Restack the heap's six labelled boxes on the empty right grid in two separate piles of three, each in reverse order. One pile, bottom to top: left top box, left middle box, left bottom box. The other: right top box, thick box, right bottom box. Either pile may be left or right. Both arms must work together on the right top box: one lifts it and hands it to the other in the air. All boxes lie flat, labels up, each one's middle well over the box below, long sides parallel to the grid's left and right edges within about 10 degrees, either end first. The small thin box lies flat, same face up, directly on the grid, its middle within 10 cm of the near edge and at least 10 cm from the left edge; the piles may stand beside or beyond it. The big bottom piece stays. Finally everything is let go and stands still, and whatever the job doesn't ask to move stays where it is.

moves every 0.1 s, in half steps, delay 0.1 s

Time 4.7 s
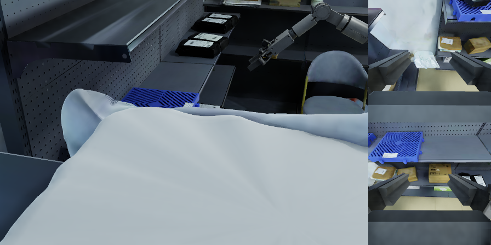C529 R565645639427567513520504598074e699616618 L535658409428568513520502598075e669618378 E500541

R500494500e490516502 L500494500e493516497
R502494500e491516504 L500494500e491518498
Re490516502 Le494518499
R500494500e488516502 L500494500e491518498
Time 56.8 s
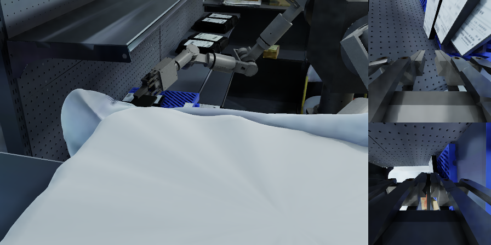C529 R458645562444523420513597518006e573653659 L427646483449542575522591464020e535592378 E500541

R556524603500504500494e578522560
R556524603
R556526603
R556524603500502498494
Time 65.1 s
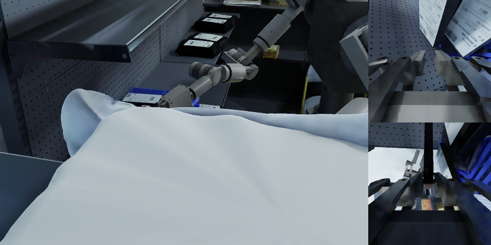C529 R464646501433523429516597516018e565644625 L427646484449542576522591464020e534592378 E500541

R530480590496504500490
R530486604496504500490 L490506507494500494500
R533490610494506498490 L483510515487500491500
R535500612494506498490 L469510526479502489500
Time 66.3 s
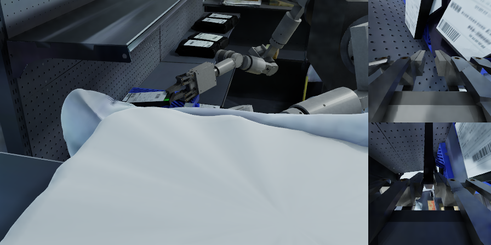C529 R486647571425514435517599501018e600658680 L421658491457562565534578447020e520581394 E500541

R523546573496502500490
R512548539
R503548512e515498511
R502532500e508502499
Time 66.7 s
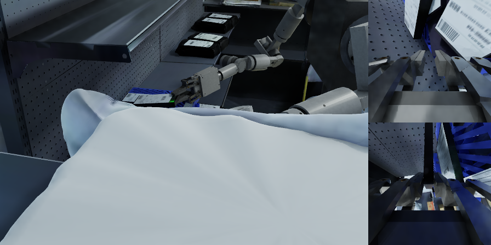C529 R489657581424513436516599500018e607654693 L421658491457562565534578447020e520581394 E500541

R500518500
R500508500
hold
hold
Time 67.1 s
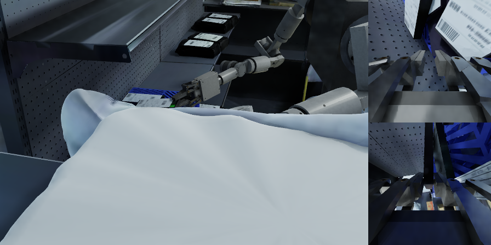C529 R489659581424512436517599499018e608655692 L421658491457562565534578447020e520581393 E500541

hold
R498500498506500496514 L510502495
R498500498511500491509 L520506493
R498502496521498485514 L527506490
R498500494529496482509 L536504492
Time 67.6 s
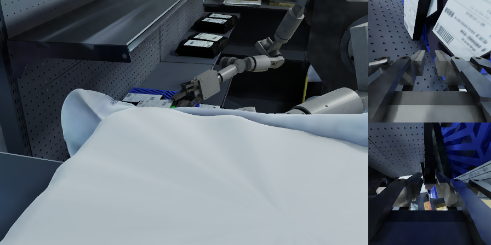C529 R489660581425521437522597507026e606655690 L424658490457562565534578448020e521580391 E500541

R495496492529496482512 L538502492
R494498492527498482509 L540502491
R508496501517498489507e466504464 L539504489
R525494508508498495500 L542504491
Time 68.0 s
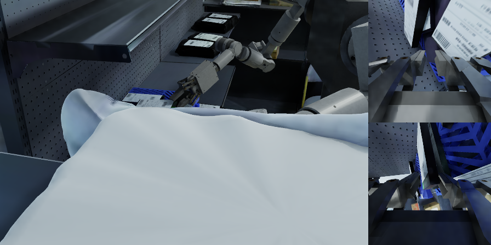C529 R489660580431543442534590527038e595657682 L432658489456562565534579448020e525578385 E500541

R535492516502500500500 L540504492
R539488522498500504500 L540502494
R523470513489500513500 L534502494
R504452504483500521500 L528500494
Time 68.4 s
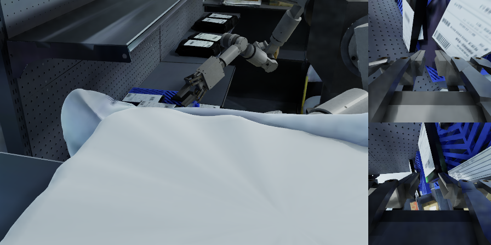C529 R496656582431541441532591527039e598657682 L441659486456562565534579448020e529576380 E500541

R466458474491498513505e491506475 L508490498
R435470448498496500505e428510430 L490482501
R418472431500494498506 L476462499504500506500
R411482428502494498500 L466446496510500507500
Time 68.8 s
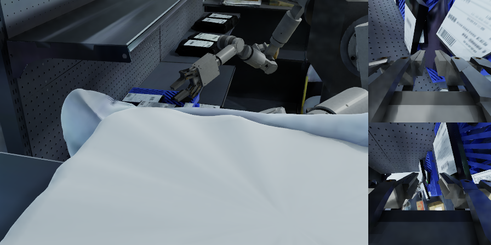C529 R487649576429533438525594522042e595657677 L442656487456561566533579448020e530576378 E500541

R409490424502494496500 L447456485521500511500
R409500422502494496500e413478419 L432466478529500518500
R409504424504494498500e423474421 L455486483525498510500
R411510424502496496500 L477498489516498503500
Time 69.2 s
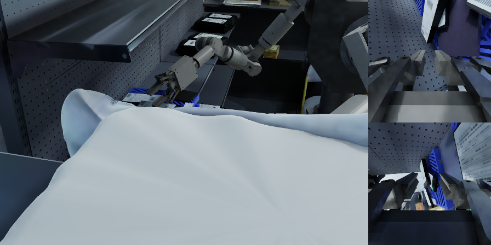C529 R466649560433537436527593526044e574653662 L429646483450545574522589460020e534587377 E500541

R411516425502496496500 L488498495506498502500
R413528427502494496500
R420534433502494498500
R426536434502496498500
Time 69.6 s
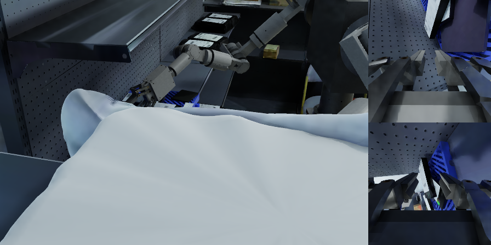C529 R445655543437541434528591529044e557643647 L427645483449541576522591465020e535593377 E500541

R447530449
R464524462
R478512473e494486466
R489506485e500492474
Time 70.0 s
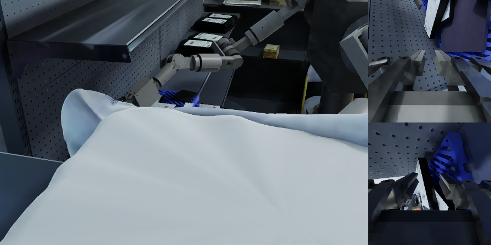C529 R437661534438541434529591530044e551637639 L427645482449541575522591465020e535593377 E500541

R498502492
hold
hold
hold
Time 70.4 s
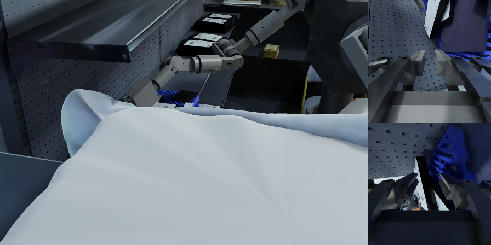C529 R436662533438541433529591530044e551636636 L427645482449541575522591465020e535593377 E500541

R487502487
R476504473
R476500471
R478498473
R478498475
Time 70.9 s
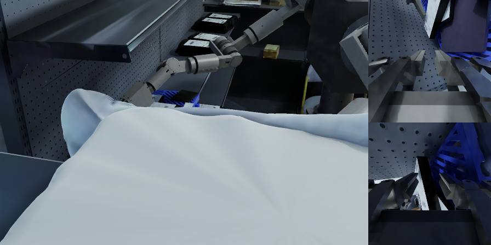C529 R431662529438541434529591530044e548632631 L427645483449541576522591465020e535593377 E500541

R481498477
R487500485500500500460
R491498491500500500460
R498498494500500500466
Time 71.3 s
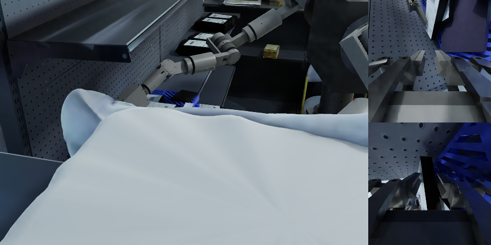C529 R427661525437541433529591529030e545627627 L427645483449541576522591465020e535593377 E500541

R500502498500500500474
R500502500500500500474
R502502500500500500474
R502482500498500502490
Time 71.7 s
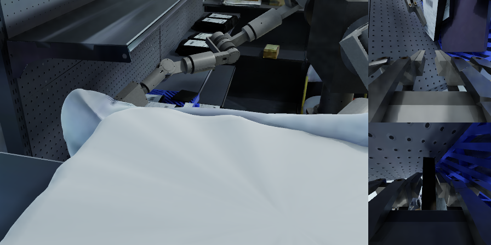C529 R427660524437540433528592528026e545626626 L427645483449541576522591465020e535593377 E500541

R500462500494498506490
R500468500491498511490e520520499
R500476500487500511476e526524494
R502490500492502504476
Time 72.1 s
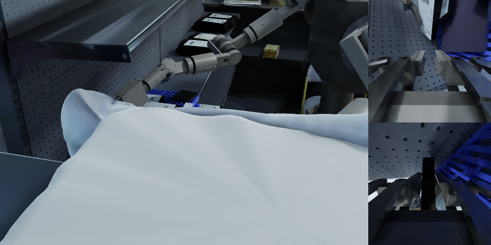C529 R427655524436534431522594525024e547628627 L427645483449541576522591465020e535593377 E500541

R500498500498502500476
hold
hold
hold
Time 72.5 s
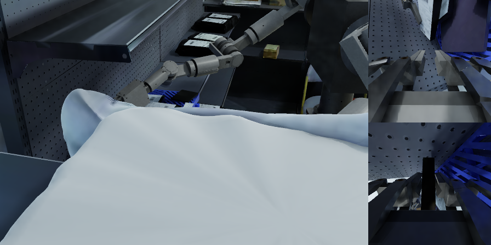C529 R427655524435532431522595523024e549631627 L427645483449541576522591465020e535593377 E500541

hold
R505492522
R511486541498502502490
R512482571500504504490
R520482591500504502490
R520480605500506504490 L499502512
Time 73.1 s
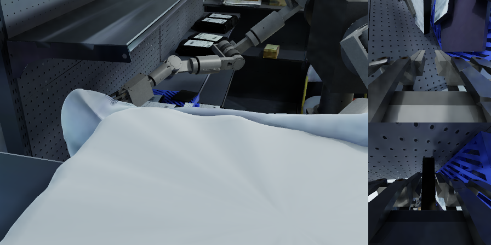C529 R431649536433529431520596521024e553638637 L427645482449541575522591465020e535592378 E500541

R525486611500506502490 L497502522498498498500
R525496613498506502490 L493506549494496494500
R523504615498506504490e552540561 L488506571490494493500
R525512615500506502490e556536561 L485502591486492493500
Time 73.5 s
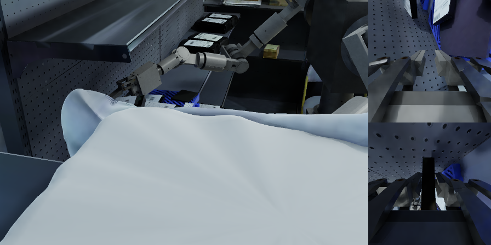C529 R436647559430527434518596519024e561647652 L426648490448547571529588463020e529587383 E500541

R526514615498508500490 L482502603484490493500
R526514615498508502490 L488508583488494497500
R524514617498506504490 L493514560492498498500
R524512615498506502490 L502528532
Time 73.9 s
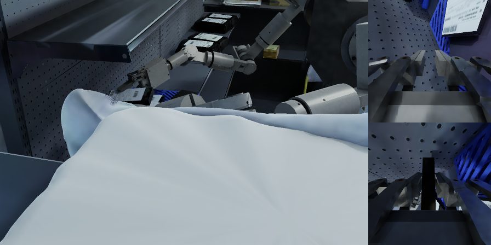C529 R441650585426525437518597517024e573652667 L425652509448556564536583456020e518576397 E500541

R525512615498506502490 L505526514
R525508613500506502490 L502520506
R525508611498506502490e556504555 L502514502
R522516589e550504535 L502506502
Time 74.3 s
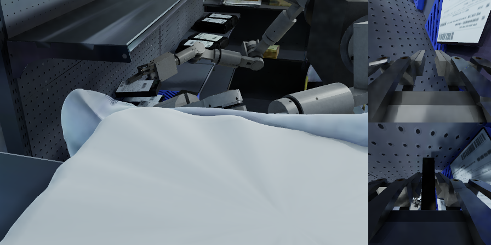C529 R446651607423523440516597516024e583653680 L425656512448556564535583456020e516576401 E500541

R518528569498504500490
R508534538
R501542512
R500532502
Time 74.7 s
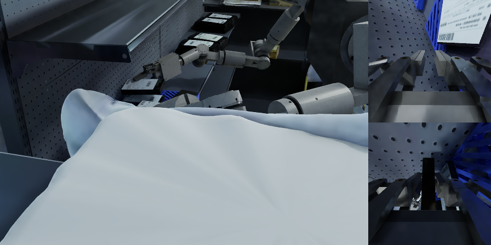C529 R449657620421521442515598515024e591654685 L425656512448556564535583456020e516577401 E500541

R502518498
R500508500
R500502500
hold
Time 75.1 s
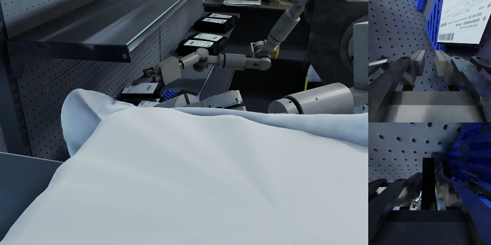C529 R449660619421521442515598515024e591655683 L425656512448556564535583456020e516577401 E500541

hold
R498500498504500494514 L500508506
R496498498507502488510 L501514512
R494496498513500485516 L507516516
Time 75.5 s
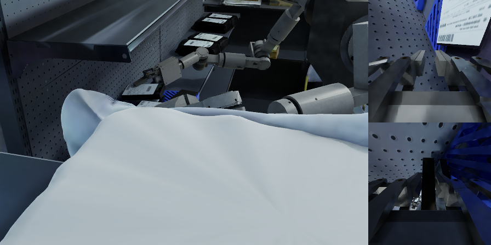C529 R449661619422525443520597515027e590654684 L425657513448556564535583456020e515578402 E500541

R492494497515500481510 L509514517500502502500
R492494497515500479513 L517510523500508502500
R492494497515500479510 L528510528500514498500
R501492514509500487507 L528506530500514498500
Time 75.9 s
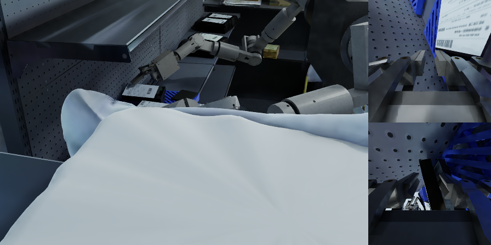C529 R448660618427543446535590524042e581650687 L428659517450556566533583455020e515581403 E500541

R512492529 L528506530500514500500
R518486533498500504500 L528506530500514500500
R518478533493500510500 L528508530500514500500
R524462505487502517500 L528506530500514500500
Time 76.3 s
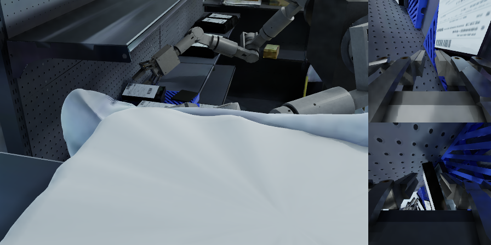C529 R450657622428544446535590526045e579648690 L434660523457556571528583451020e516584404 E500541

R531450478485504517500 L530506530500512498500
R541456442490504509493 L519502521500510498500
R547462415496506500493 L511498511500508500500
R551464405498506498491e509532411 L500486500
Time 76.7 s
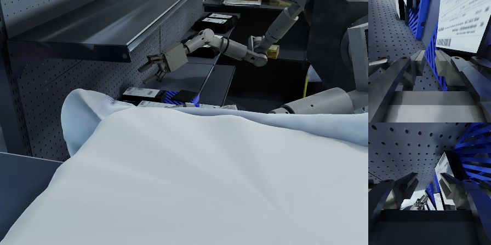C529 R458646613423533446529594516039e589653684 L439661529464556574523583449020e515586406 E500541

R550466403498508498500e510532395 L494478492
R550468401498508498500 L505462480502498502500
R550470399498506498500 L516450465504494504500
R552474399498506498500 L541452443508490507512
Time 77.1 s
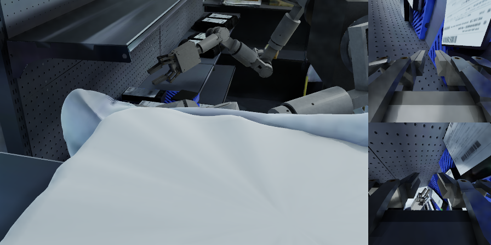C529 R468640595420533450531594513036e591658666 L440655526463555575523584450020e517583402 E500541

R550476401498506498500 L561456426511486511512
R548494405496506498500e547504389 L571466415511484511516
R546510409496506498500e560502404 L573470413511484511510
R545534417498506496500 L575480415511484509506
